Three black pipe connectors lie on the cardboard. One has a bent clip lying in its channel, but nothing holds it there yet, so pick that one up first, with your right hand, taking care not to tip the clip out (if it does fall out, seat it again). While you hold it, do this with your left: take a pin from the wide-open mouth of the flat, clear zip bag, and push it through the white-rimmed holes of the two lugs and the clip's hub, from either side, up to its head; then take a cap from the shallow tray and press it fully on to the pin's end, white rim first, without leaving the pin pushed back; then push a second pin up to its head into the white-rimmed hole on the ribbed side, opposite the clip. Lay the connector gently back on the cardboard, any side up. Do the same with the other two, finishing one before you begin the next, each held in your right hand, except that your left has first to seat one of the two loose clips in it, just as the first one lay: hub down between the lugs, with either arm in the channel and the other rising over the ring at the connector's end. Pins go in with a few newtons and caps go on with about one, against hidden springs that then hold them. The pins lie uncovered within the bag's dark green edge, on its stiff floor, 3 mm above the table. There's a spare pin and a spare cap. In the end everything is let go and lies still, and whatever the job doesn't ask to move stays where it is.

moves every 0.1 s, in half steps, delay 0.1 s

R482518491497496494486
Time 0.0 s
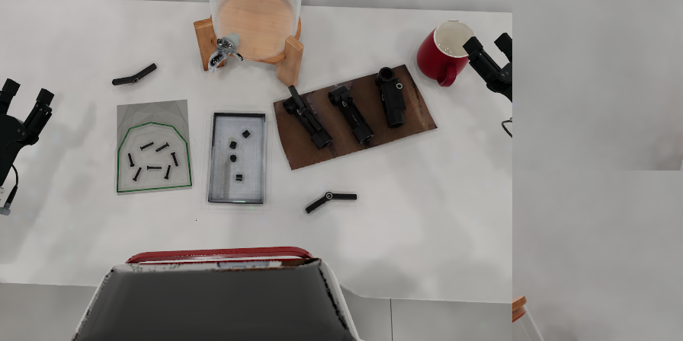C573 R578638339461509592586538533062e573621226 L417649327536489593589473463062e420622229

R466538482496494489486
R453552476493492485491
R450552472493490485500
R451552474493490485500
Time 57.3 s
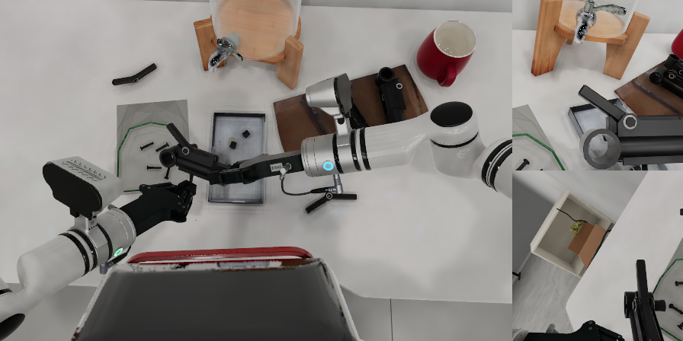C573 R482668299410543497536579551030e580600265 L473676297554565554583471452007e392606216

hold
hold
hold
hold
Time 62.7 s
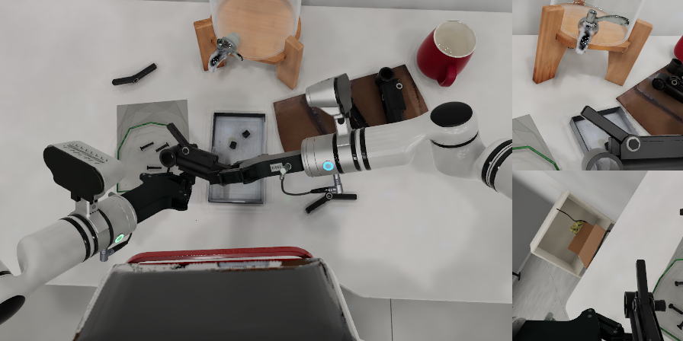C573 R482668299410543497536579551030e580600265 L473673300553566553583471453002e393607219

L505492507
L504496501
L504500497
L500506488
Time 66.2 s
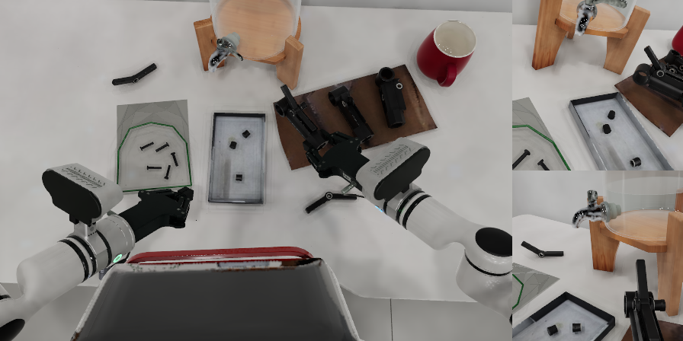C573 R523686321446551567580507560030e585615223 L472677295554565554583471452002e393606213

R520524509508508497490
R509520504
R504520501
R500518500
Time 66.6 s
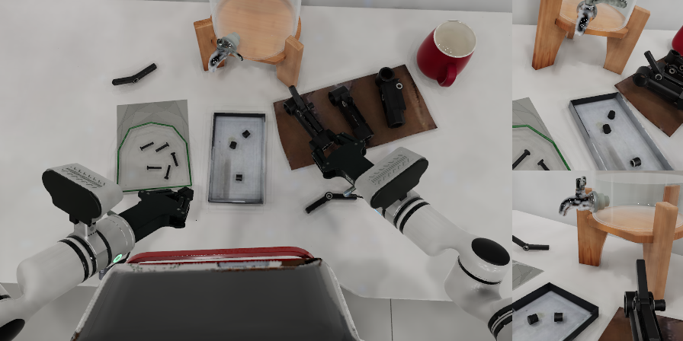C573 R527691322450549572582500557030e577619220 L472677295554565554583471452002e393606213

R501512504
R499510504
R501512504
R498508502
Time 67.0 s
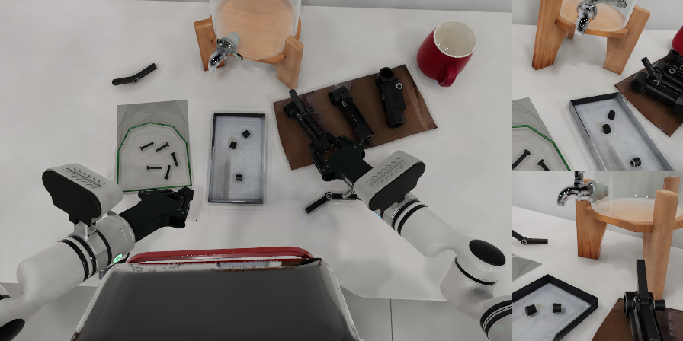C573 R527695322450549572582500557030e574620221 L472677295554565554583471452002e393606213

R498504502
R498502502
hold
hold
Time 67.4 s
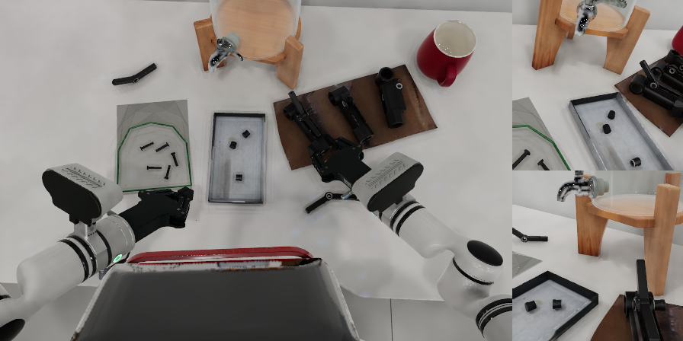C573 R527696322450549572582500557030e573621222 L472677295554565554583471452002e393606213

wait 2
R500500502500500500515
R500500500500500498515
R500500500500500500513
hold
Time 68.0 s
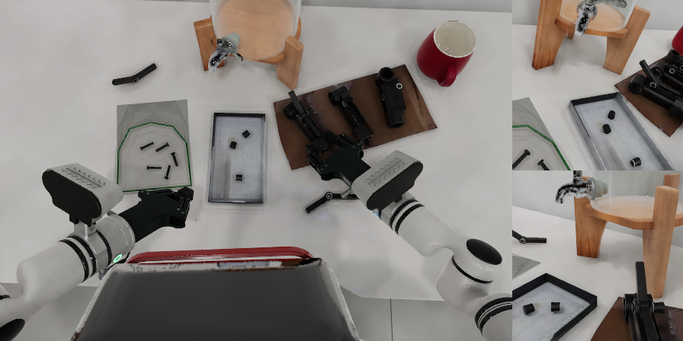C573 R527695323451548572583500556040e572621222 L472677295554565554583471452002e393606213

R504504497
hold
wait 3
R505494495
R510486488
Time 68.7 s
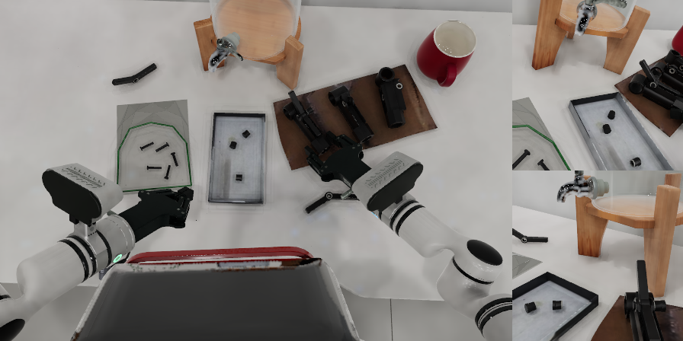C573 R527696323450548572582500557043e572621222 L472677295554565554583471452002e393606213

R518478478
R525476471
R544478476499504496500
R562484481497508496500
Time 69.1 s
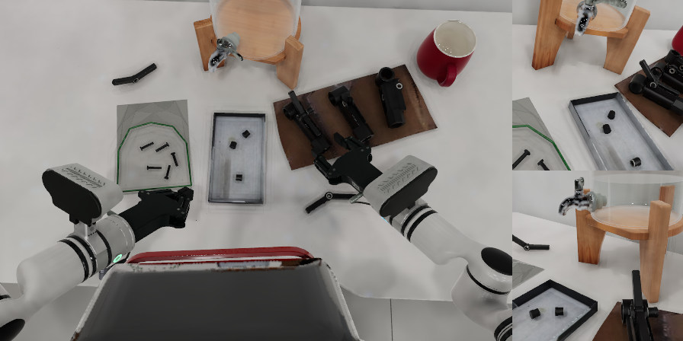C573 R530690319451548573583501556043e577618216 L472677295554565554583471452002e393606213

R567492488497510496500
R560498493500510498500
R551498499500508500500
R540500499498506498500
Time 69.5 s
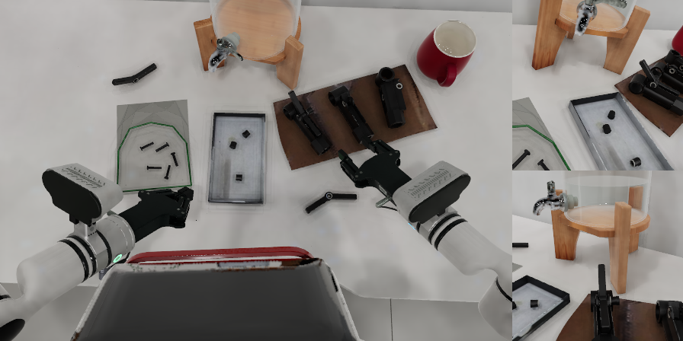C573 R542688318456549575586500551043e581615212 L472677295554565554583471452002e393606213

R534498498498506498500
R520500498
R518500497
R518500499500502500500
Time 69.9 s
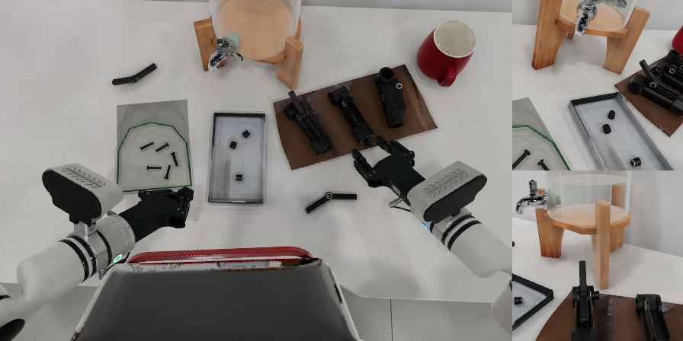C573 R547688318458550576588500548043e583615211 L472677295554565554583471452002e393606213

R520500500
R518502499500504498500
R518500499
R518500499500504500500
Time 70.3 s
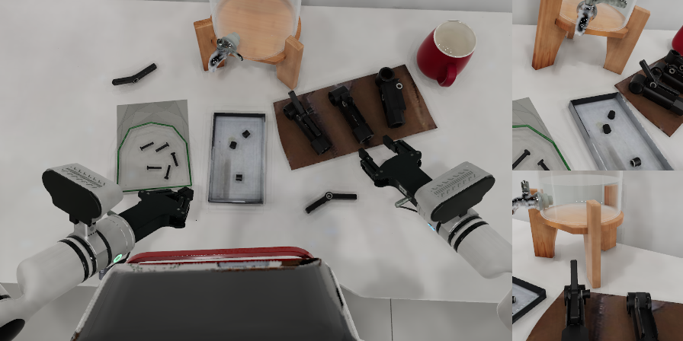C573 R550688318460550577589500546043e583614210 L472677295554565554583471452002e393606213

R514500498
R508502497
hold
hold
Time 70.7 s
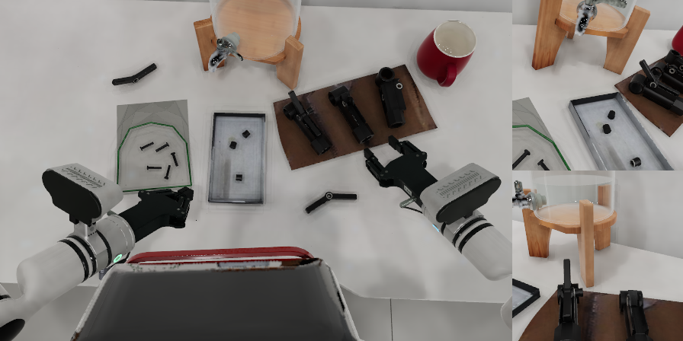C573 R552687318461549578589500545043e583614210 L472677295554565554583471452002e393606213

hold
R494510513
R487518527
R480518534
R481516532
R485514527
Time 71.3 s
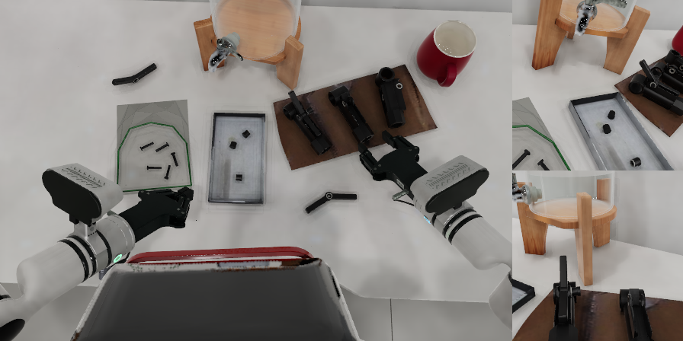C573 R550691322461550577589500545043e581616215 L472677295554565554583471452002e393606213

R487508519
R490508514
R492508514
R492508514
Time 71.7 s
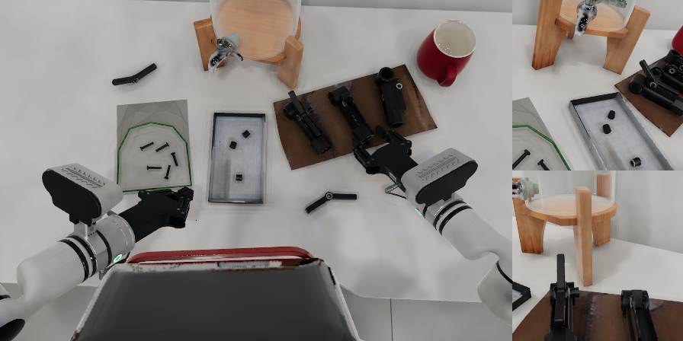C573 R548693325461550578589500545043e579618219 L472677295554565554583471452002e393606213

R490506514
R493504507
R493502507
R494506509
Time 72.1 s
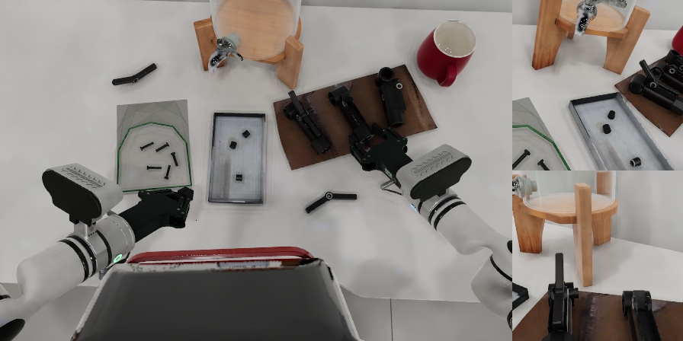C573 R547695327461550578589500545043e577619222 L472677295554565554583471452002e393606213

R494504509500498500460
R495500505500498500460
R498498502500500500469
R500500500500500500471
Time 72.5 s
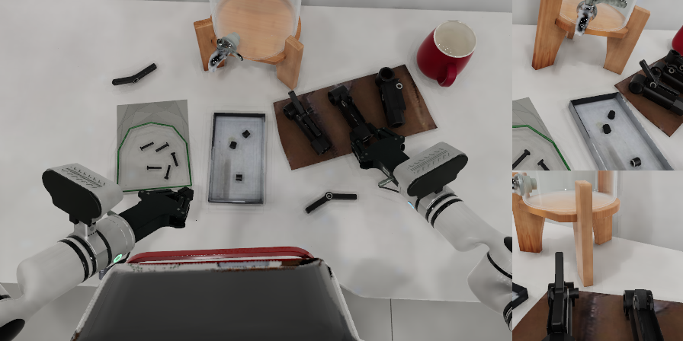C573 R546696328461550577589500545030e576619223 L472677295554565554583471452002e393606213

R500500500500500500471
R500500500500500500471
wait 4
R500488500 L480502522499498504524
R500476500 L461504544499496508524
